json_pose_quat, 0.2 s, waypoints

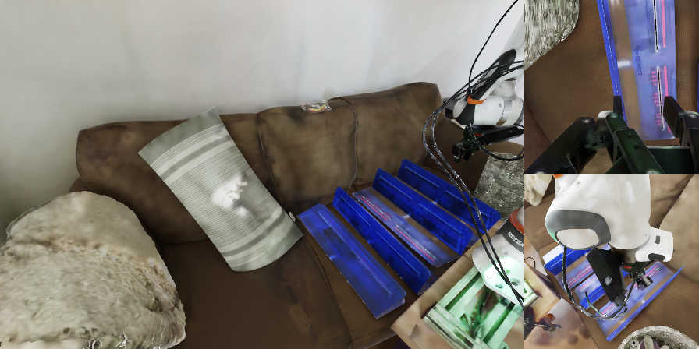R 333 -475 343, -2 -17 -98, 27 95 -17, 44. Camera 2 738 883, 68 -44 -59, -51 -86 5
{"arm": {"position": [0.333, -0.475, 0.343], "rotation": [0.004, 0.135, 0.987, -0.087], "gripper": 0.044}}

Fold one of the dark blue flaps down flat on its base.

{"arm": {"position": [0.379, -0.413, 0.287], "rotation": [-0.103, 0.093, 0.989, -0.042]}}
